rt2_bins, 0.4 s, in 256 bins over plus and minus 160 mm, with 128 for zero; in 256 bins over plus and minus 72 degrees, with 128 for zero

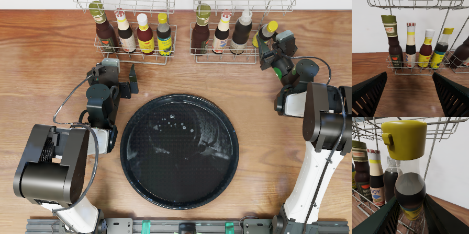R 560 -236 139, 92 40 6, 38 -91 16, 41. L 454 207 134, 97 -7 -22, -7 -100 1, 91. Camera 28 30 896, 34 1 -94, 0 -100 0

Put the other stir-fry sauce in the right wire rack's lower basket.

0 137 128 118 129 150 128 255 128 128 128 128 128 128 0
